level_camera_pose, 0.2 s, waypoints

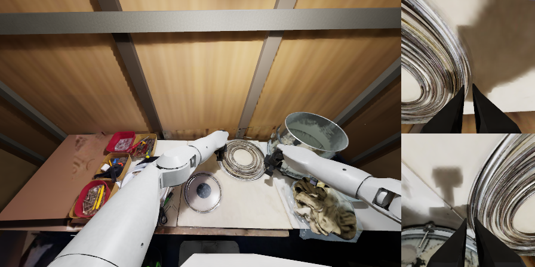R 460 819 402, 1 100 1, -80 0 60, 15. L 127 819 515, 0 100 1, -100 0 9, 15. Base. Camera 861, -1 75 66, 100 1 0
R615705350501600501420500560015 L532705379500600501400500509015 B500500500

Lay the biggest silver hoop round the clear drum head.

R615707351501600501420500560014 L533706379501600501400500509014
